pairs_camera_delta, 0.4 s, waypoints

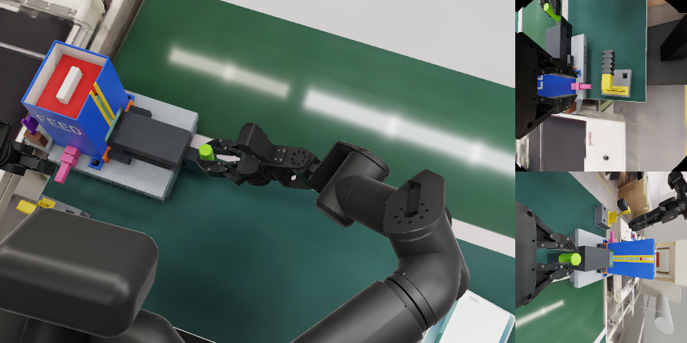R -105 -36 1161, -82 -11 57, 33 -89 31, 26. L -418 -13 1086, 7 13 99, -94 -31 11, 41. Camera 1200, 0 -34 -94

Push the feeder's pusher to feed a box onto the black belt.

R: position x=-28 y=-10 z=+4 rotation rx=+0.0 ry=+0.0 rz=-0.1 grip=-26 | L: position x=+0 y=+0 z=+0 grip=+1
